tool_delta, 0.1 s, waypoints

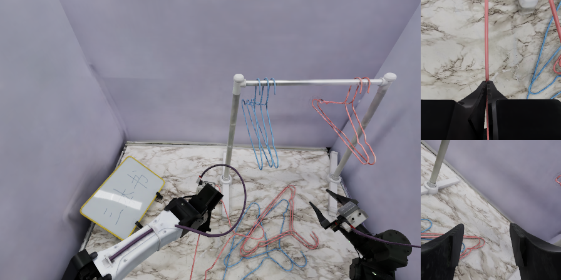R 356 617 341, -51 -8 86, 75 -53 40, 62. L -24 758 317, 12 88 47, 98 -4 -19, 3. Camera 896, 1 72 69, 100 -1 0

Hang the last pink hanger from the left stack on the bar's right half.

R486421521525515456501 L521496486459503551497
